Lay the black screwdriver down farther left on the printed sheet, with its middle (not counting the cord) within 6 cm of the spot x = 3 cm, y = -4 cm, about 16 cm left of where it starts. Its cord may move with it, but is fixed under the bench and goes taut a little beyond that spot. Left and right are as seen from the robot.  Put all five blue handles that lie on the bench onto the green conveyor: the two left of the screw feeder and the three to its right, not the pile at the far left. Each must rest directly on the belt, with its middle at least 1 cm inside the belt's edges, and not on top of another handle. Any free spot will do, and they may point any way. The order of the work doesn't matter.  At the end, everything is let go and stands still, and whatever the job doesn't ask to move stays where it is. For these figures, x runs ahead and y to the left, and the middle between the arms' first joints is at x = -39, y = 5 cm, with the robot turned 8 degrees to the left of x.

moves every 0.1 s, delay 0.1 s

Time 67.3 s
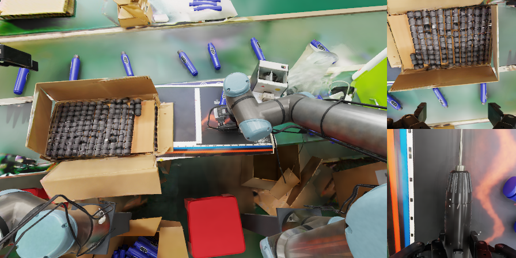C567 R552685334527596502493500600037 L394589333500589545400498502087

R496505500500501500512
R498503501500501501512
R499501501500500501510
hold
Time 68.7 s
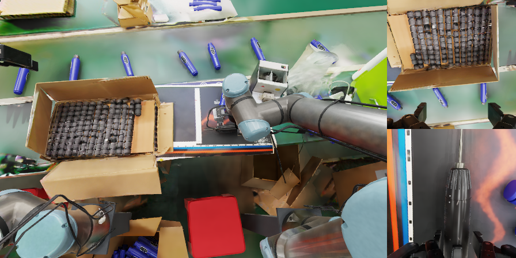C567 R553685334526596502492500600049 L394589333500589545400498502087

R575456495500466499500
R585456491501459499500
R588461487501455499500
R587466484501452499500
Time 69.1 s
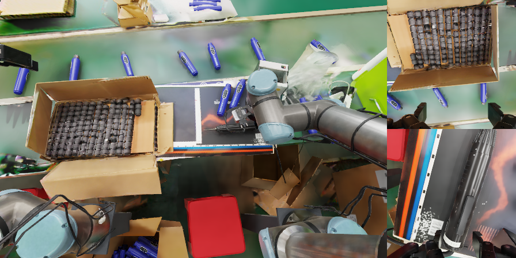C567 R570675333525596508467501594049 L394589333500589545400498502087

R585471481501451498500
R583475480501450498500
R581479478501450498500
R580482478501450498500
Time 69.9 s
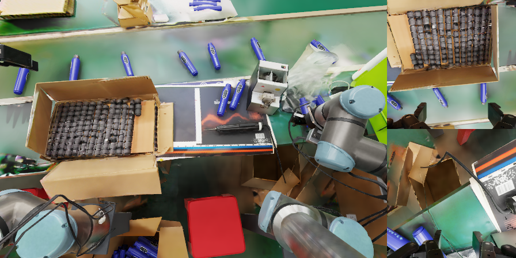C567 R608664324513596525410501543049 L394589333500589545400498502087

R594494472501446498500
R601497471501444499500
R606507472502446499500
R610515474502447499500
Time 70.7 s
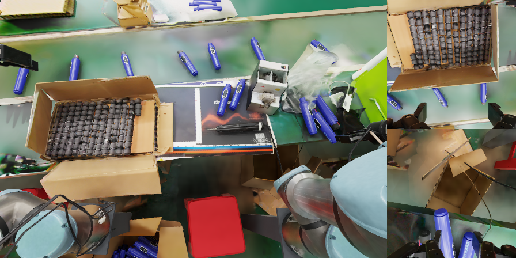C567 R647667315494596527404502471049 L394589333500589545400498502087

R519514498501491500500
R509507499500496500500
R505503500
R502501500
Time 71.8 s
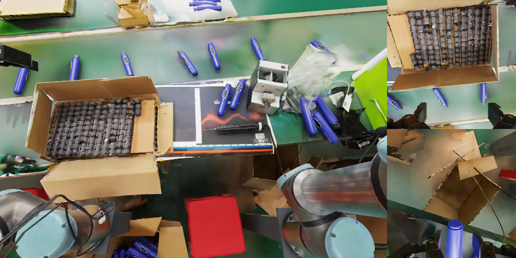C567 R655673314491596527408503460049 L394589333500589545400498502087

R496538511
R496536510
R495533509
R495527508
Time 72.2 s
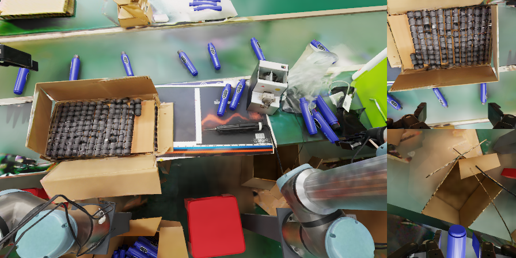C567 R654681316490596528408502460049 L394589333500589545400498502087

R496523507
R496516505
R497510503
R498506502
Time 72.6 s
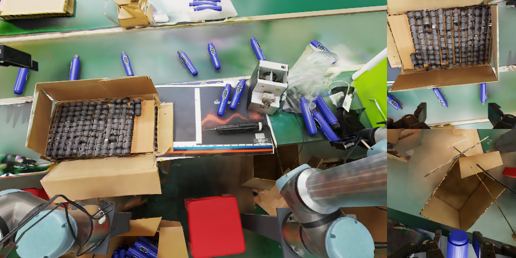C567 R654686318490596528408502460049 L394589333500589545400498502087

R498503501
R498502500
R498501500
R498501500
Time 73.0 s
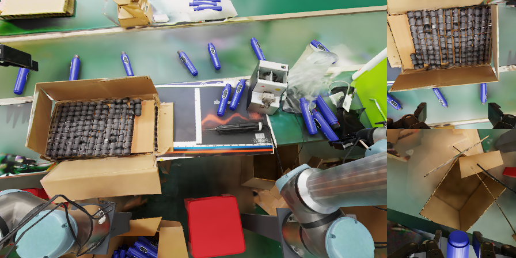C567 R654687318490596528408502460049 L394589333500589545400498502087

hold
hold
hold
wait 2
R501499500501500500460
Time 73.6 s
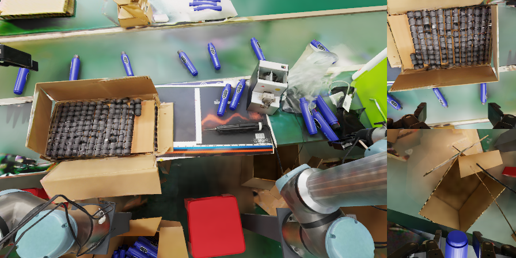C567 R653687318490595528408502460049 L394589333500589545400498502087

R501499500501500500460
R501499500501500500460
hold
R501488498500500500466
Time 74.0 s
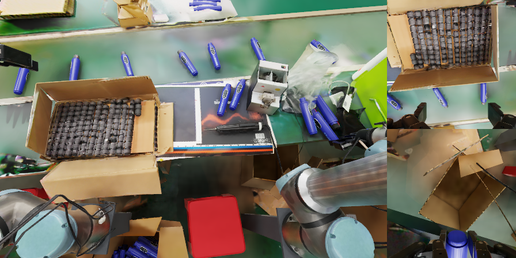C567 R653687318490595529408502460033 L394589333500589545400498502087

R502479497500500500468
R499459497500501500468
R497442498500501500468
R485425505500502500490
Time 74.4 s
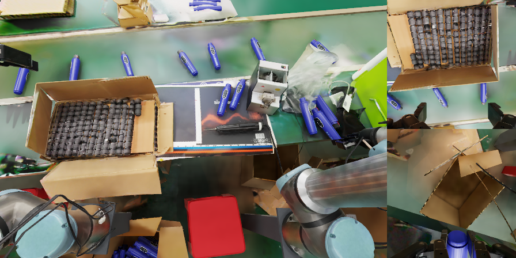C567 R653683317490595529408502460032 L394589333500589545400498502087

R474413513
R457412526499503500490
R444415536499503500490
R433424546499504500490
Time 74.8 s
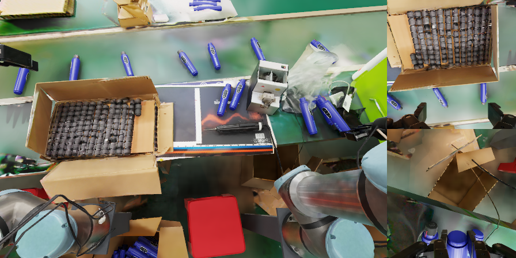C567 R648664321490595529408502462032 L394589333500589545400498502087

R425433554500504501490
R419444560500504501490
R416452564500504501490
R413461568500504500490
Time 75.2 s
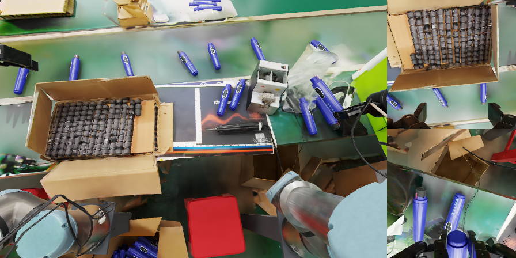C567 R632647333491595529407502464032 L394589333500589545400498502087

R412467570500505500490
R412474573500505500490
R411479575500505500490
R411486577500505501490
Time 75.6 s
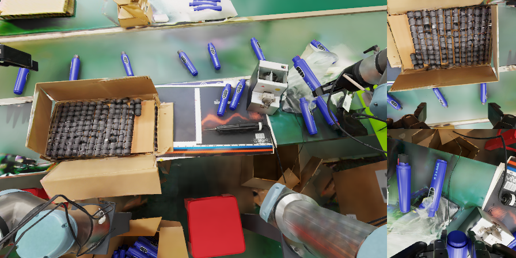C567 R611639350492595529405502468032 L394589333500589545400498502087

R411490579500505501490
R412497580500505500490
R413502581500505500490
R415510582500504500490
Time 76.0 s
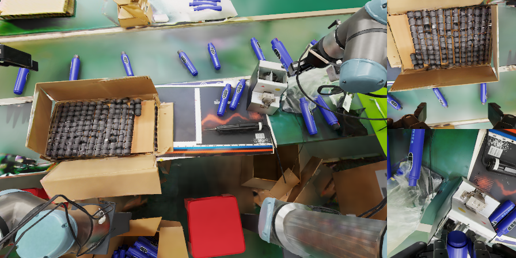C567 R591636368492595530404501472032 L394589333500589545400498502087

R416517583500504500490
R420527583500504500490
R423536583499504500490
R429549579499504500490
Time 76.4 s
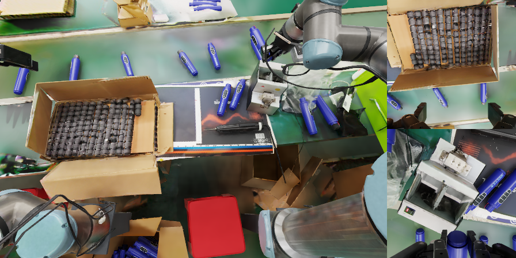C567 R572639388493595530403501475032 L394589333500589545400498502087

R435560576500504500490
R445575568500504500490
R453586561500504500490
R464592549500503500490
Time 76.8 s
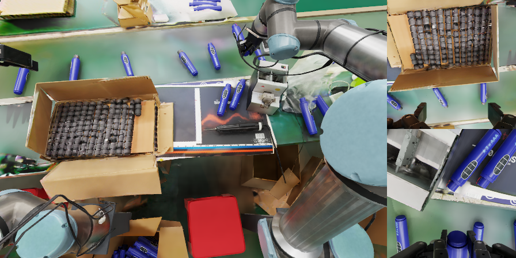C567 R556652407494595530402501478032 L394589333500589545400498502087

R473594538
R482585526
R488575516
R493561509
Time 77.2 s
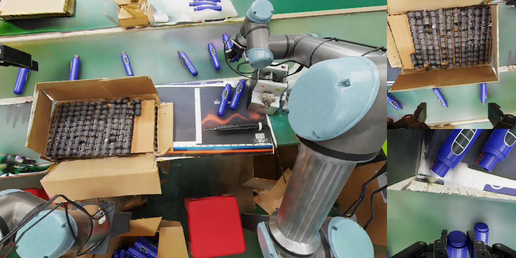C567 R550673417494595530402500480032 L394589333500589545400498502087

R496549505
R497537502
R498529500
R498521499500501500514
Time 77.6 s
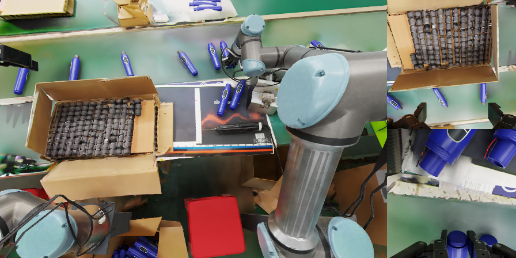C567 R549685419494595530402500480032 L394589333500589545400498502087

R498514499500501500510
R499509499499501500510
R499506499499500500510
R499504499499500500508
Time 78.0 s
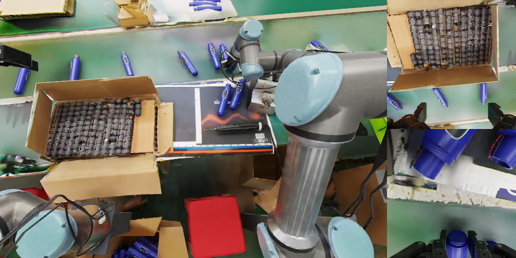C567 R549689419494595530402500481038 L394589333500589545400498502087

R499503499
R499502500
hold
hold
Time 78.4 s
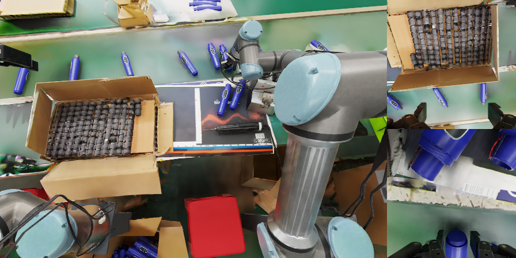C567 R548690419494595529402500481042 L394589333500589545400498502087

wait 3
R497486495
R494473490
R492451480501501500513
R490432472501501500513
R495418461501501500513
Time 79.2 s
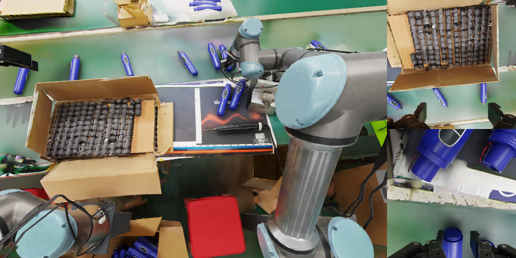C567 R547685417494595529402500481042 L394589333500589545400498502087

R501409453501501500513
R512408445
R522410438502501500500
R537419432
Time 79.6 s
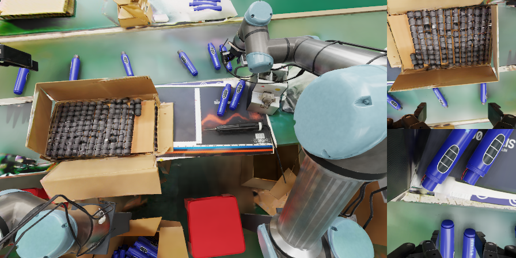C567 R547664407495595530402500482055 L394589333500589545400498502087

R548428428
R560442425502501500500
R568454422
R576469422502501500500
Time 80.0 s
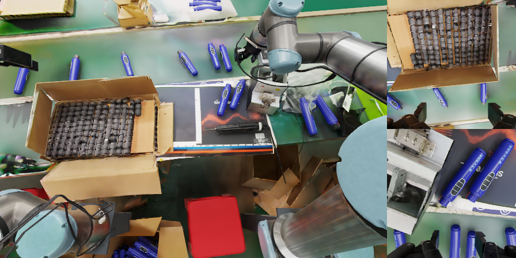C567 R557646390495595532402500483055 L394589333500589545400499502087

R580481422502502500500
R584494423
R586503425502502501500
R587513427
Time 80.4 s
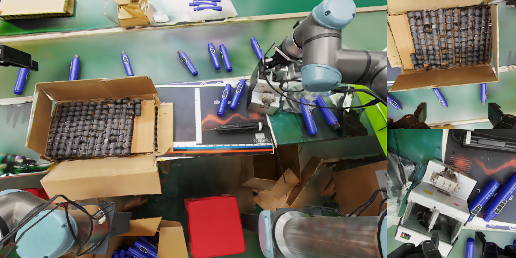C567 R576641372495594533401501484055 L394589333500589545400499502087

R587520429
R587528431502501500500
R586533433
R585540436502501500500
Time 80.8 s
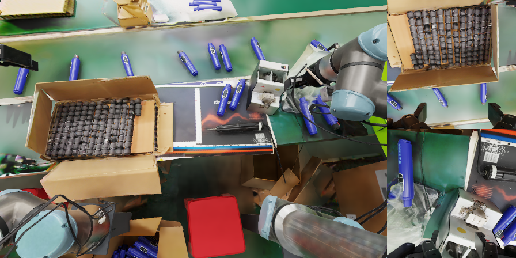C567 R597645355495594534401500485055 L394589333500589545400499502087

R584546438
R580553444502501500500
R576558449
R561558463
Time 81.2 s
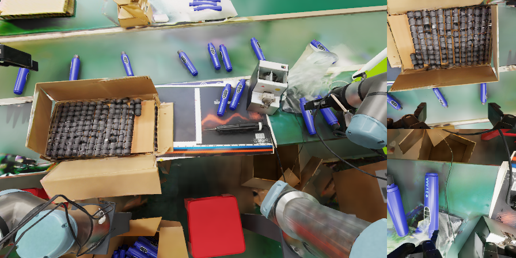C567 R618655340495594535401500486055 L394589333500589545400499502087

R547557475
R530542485
R517528492
R509516496
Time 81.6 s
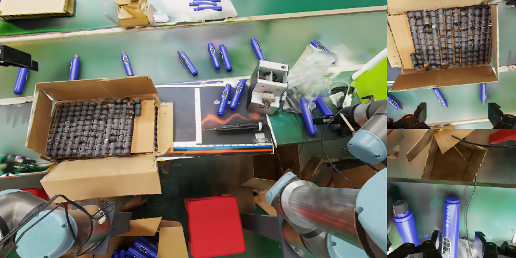C567 R630668333495593536401500486055 L394589333500589545400499502087

R504508498
R502504499
R501502499
hold
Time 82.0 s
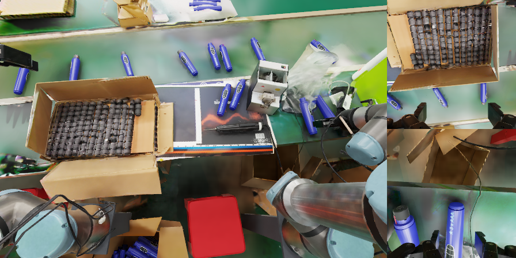C567 R632671332495593536401500486055 L394589333500589545400499502087

hold
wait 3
R499511505501502500500
R498522510
R498531514
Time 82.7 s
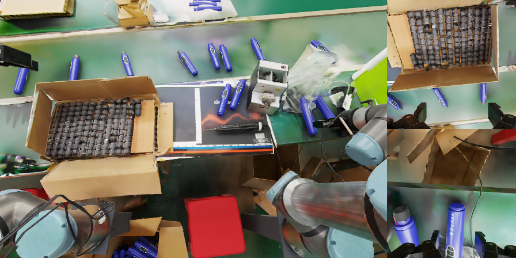C567 R632672332495593536401501486055 L394589333500589545400499502087

R497536516500502501500
R497535514
R498532513
R498527510
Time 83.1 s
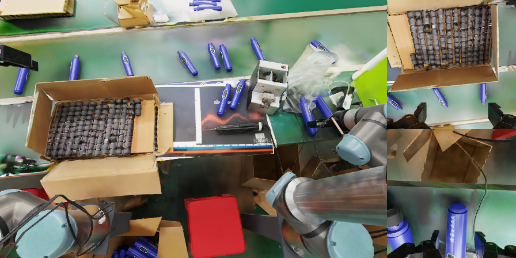C567 R632680336496593537401500488055 L394589333500589545400498502087

R498523509
R499516506
R499510504
R499506502
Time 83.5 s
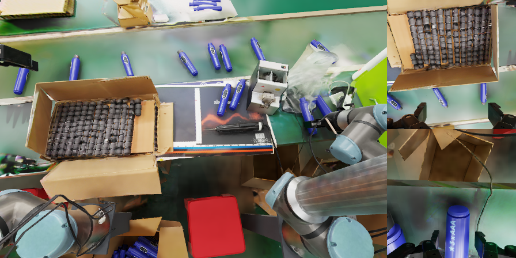C567 R631685338495593537401500488055 L394589333500589545400498502087

R500503501
hold
hold
hold
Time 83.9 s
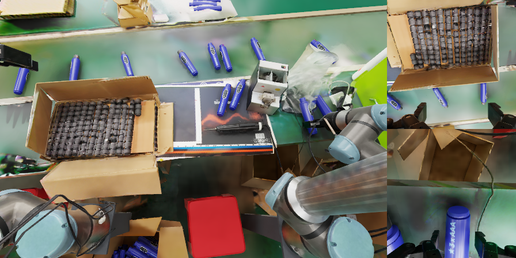C567 R631686338495593537401500488055 L394589333500589545400498502087

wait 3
R500499500501500500460
R500499500501500500460
R500499499500500500460
R499499499
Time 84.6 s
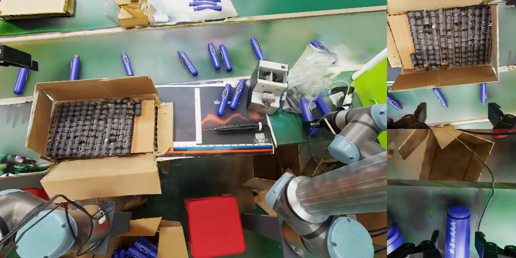C567 R631686338496593537401500488048 L394589333500589545400498502087

R493492494500500500460
R486486490500500500466
R472472481500500500466
R460461475500500500466
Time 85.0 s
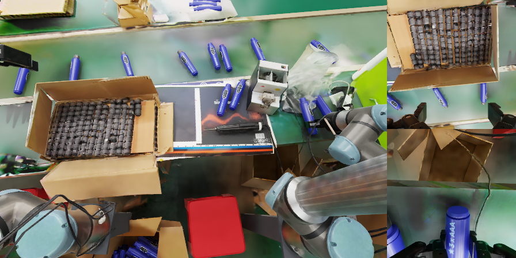C567 R630685337496593537401500488034 L394589333500589545400498502087

R445447470500501500490
R434437467499502500490
R425429472499504500490
R419424478498505500490
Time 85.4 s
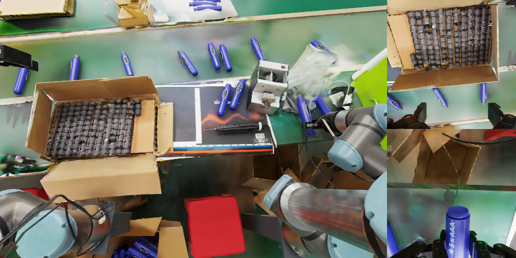C567 R618673331496593537401500489034 L394589333500589545400498502087

R416423494498505500490
R415422508498506500490
R418427530498506500490
R422433548498507500490
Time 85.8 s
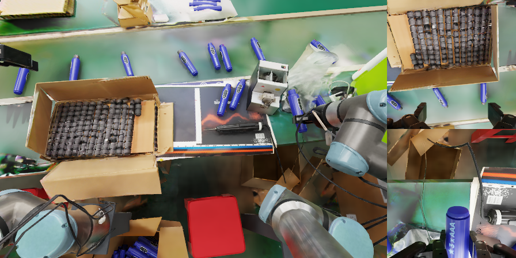C567 R599655329497593535400499493034 L394589333500589545400498502087

R429444568498508500490
R435455584498508500490
R443467596497508500490
R450477605497509500490
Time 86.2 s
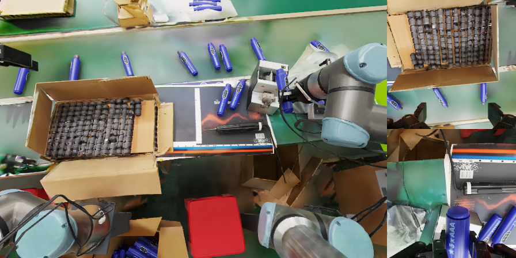C567 R582640343499594534400499499034 L394589333500589545400498502087

R457489610497509500490
R462497614497509500490
R468507616497509500490
R472515616497508500490
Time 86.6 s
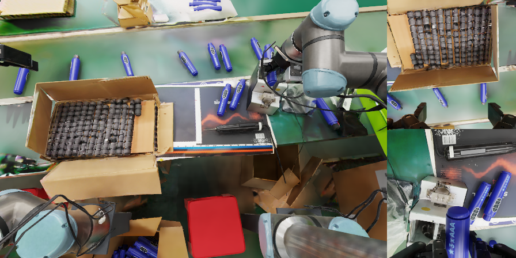C567 R572636369501595531400499507034 L394589333500589545400498502087

R476525615497508500490
R479534614497508500490
R483546609498508500490
R485556605498508500490
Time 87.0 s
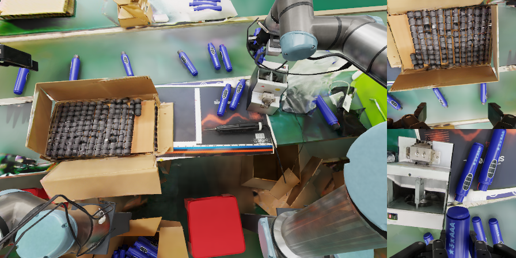C567 R566640397503596529401499513034 L394589333500589545400498502087

R489571594498507500490
R491583585498506500490
R494591567498505500490
R496596553498505500490
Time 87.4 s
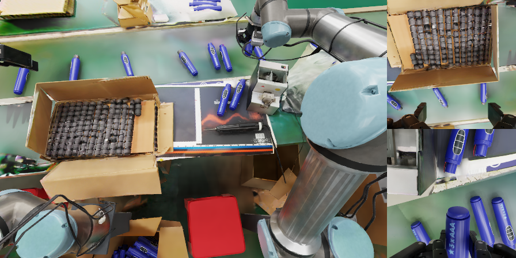C567 R563656420505596527402499519034 L394589333500589545400498502087

R498588536499503499490
R499579523
R499564514
R499552508
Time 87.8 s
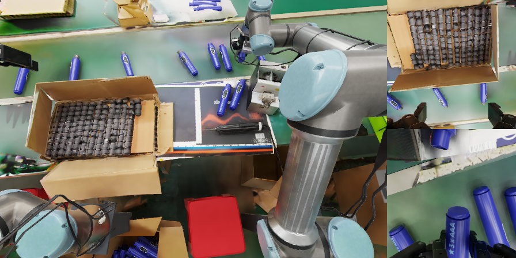C567 R563677431506596526402500522034 L394589333500589545400498502087

R499539504
R499530502
R499522500500501500514
R499515500500501500512
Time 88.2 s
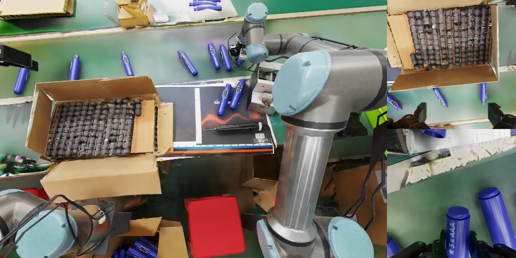C567 R563686432506596526403500522034 L394589333500589545400498502087

R499510500500500500512
R499507500499500500512
R499505499499500500510
R499504499
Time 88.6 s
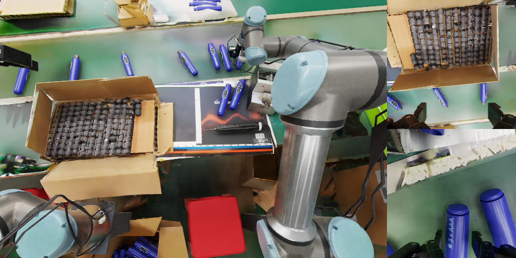C567 R563689432506596526403500523046 L394589333500589545400498502087

R499502500
hold
hold
hold
